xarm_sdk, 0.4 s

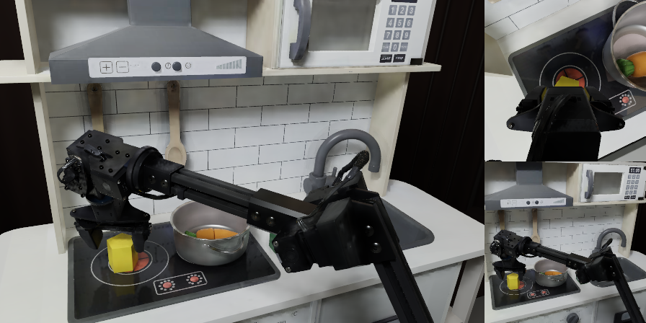R 376 237 47, 32 -17 -93, -47 -88 0, 51. Camera -101 287 351, 83 -40 -38, -42 -91 4
arm.set_servo_cartesian([376.0, 237.1, 46.9, 179.9, -21.6, -28.1])
arm.set_gripper_position(832)

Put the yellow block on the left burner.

arm.set_servo_cartesian([360.5, 245.1, 92.7, 178.7, -21.0, -27.7])
arm.set_gripper_position(850)
